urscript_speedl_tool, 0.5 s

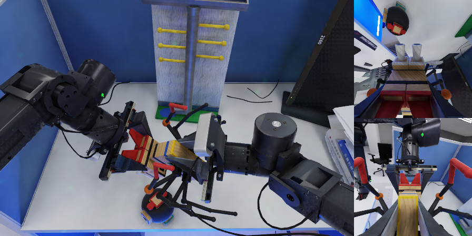R -1 407 260, -96 15 22, 20 -14 97, 31. L -60 443 277, 63 77 -2, 19 -14 97, 63. Camera 703, 1 76 65, 100 -1 0

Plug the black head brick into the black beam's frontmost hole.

speedl(in_tool([-0.044, -0.007, 0.011, 0.03, -0.13, 0.10]), a=5) # right
rq_move(255) # right
speedl(in_tool([-0.061, -0.001, -0.006, -0.01, -0.18, 0.08]), a=5) # left
rq_move(192) # left
